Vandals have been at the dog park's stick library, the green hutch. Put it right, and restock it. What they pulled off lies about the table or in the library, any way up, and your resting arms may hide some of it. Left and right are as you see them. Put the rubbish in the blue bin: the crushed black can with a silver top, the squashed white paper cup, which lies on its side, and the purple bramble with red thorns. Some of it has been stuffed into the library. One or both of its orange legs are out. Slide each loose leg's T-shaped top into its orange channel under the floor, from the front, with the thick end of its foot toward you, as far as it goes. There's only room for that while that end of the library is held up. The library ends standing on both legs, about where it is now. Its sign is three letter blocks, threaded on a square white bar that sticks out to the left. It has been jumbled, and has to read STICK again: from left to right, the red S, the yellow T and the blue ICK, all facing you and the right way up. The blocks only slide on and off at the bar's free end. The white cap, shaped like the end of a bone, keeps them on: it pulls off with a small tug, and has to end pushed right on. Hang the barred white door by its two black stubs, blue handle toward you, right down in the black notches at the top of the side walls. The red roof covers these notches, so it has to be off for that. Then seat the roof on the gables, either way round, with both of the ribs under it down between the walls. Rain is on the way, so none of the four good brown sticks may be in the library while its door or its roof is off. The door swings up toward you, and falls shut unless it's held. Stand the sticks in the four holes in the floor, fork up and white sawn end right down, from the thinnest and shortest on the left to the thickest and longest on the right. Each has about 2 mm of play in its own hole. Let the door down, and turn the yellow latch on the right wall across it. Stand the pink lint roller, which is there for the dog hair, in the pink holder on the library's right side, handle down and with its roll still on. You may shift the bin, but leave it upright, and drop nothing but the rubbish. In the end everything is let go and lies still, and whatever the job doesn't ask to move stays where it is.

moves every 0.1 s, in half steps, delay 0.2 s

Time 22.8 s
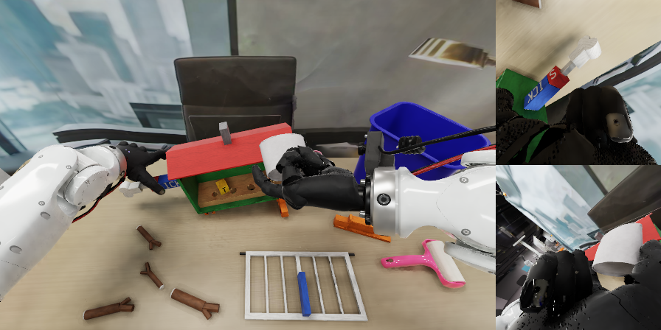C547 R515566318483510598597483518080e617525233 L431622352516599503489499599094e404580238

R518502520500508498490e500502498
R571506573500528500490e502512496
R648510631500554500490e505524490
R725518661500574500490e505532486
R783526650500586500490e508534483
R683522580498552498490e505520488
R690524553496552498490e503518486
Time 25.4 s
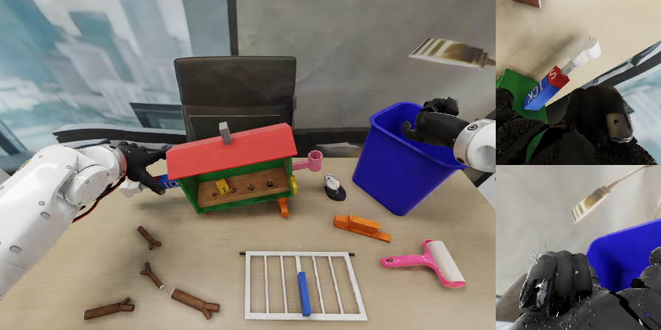C547 R610575357573511567568479430092e619534227 L431622352516599503489499599094e404580238

hold
hold
hold
hold
R489500505502500502500e498504504
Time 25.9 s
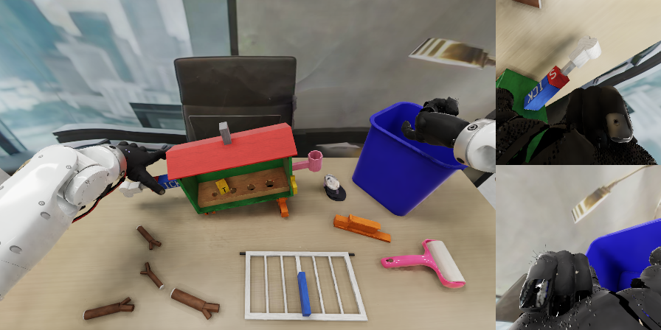C547 R610575357573511567568479430092e618535228 L431622352516599503489499599094e404580238

R462496518505498509500e492512517
R424490535510496517500e485524533
R389488545515494528500e475538546
R367490547516494540500e467554551
R359498542513498550500e457568552
R366506535512502557500e447582547
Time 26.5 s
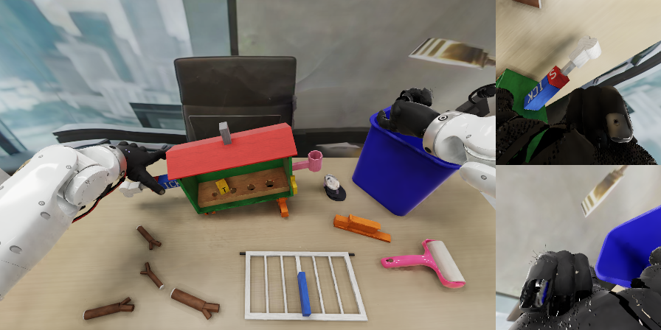C547 R591572365569518570572499430092e613543235 L431622352516599503489499599094e404580238

R379518522508508565500e438594536
R404536511501516570500e432602521
R432554499497524574500e427604507
R459574488489528573500e426600493
R480586478483530569500e428590479
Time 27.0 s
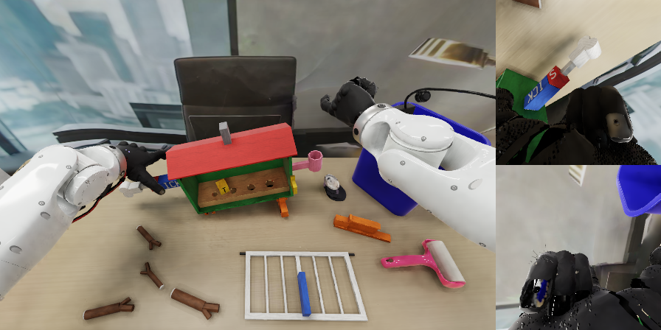C547 R564578371556552565550541424092e599564243 L431622352516599503489499599094e404580238

R497590472482532561500e434578473
R505588468483528549500e443562470
R507574471486522537500e456546474
R506546480490514523500e474526483
R501518492495506510500e489510493
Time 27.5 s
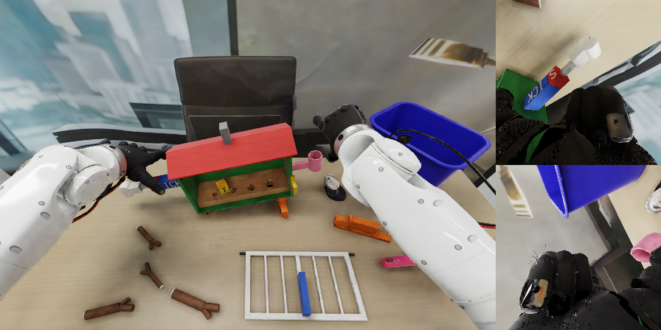C547 R562599364536583543508543410092e585582239 L431622352516599503489499599094e404580238

hold
hold
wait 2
R504508500499504506500e498502500
R518532504496514522500e492504501
R534564505490526539500e483506504
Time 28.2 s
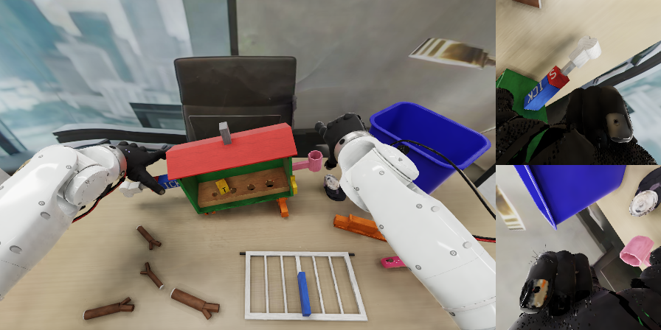C547 R563602363532586540503542409092e581584237 L431622352516599503489499599094e404580238

R544590500485538553500e477506508
R547606493482546561500e475506510
R542612484482550561500e473506509
R532608477481548554500e475506510
R521590474484540545500e479504508
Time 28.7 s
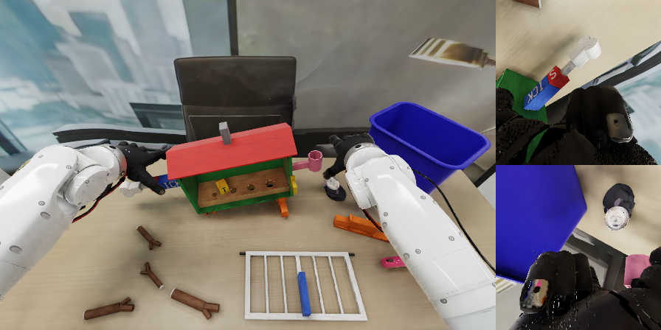C547 R572625362497597523455519413092e577586239 L431622352516599503489499599094e404580238

R512554483489526527500e487502505
R505520494495510510500e494500503
hold
R500494504
R500496502
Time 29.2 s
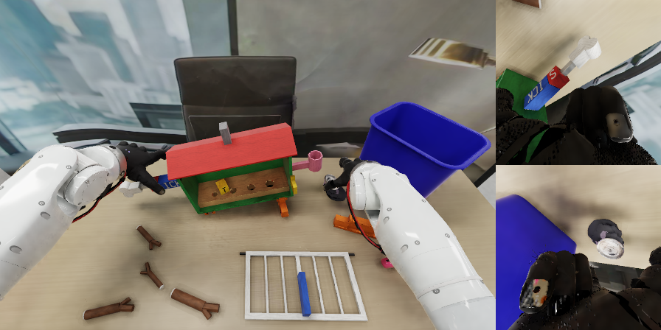C547 R575638358480597516436500423092e573587240 L431622352516599503489499599094e404580238

R500496502
R502496502
hold
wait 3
R495518508500492500488
R490536517500486500488
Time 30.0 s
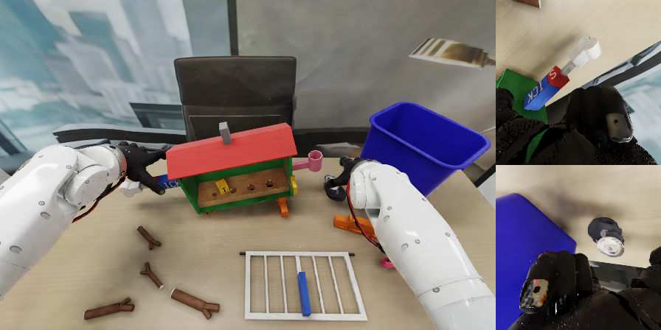C547 R575638358480597516436500423092e573586240 L431622352516599503489499599094e404580238

R493550509500492500500
R496552502
R496540496498500500490
R496524498498500500490
R496508502500500500460
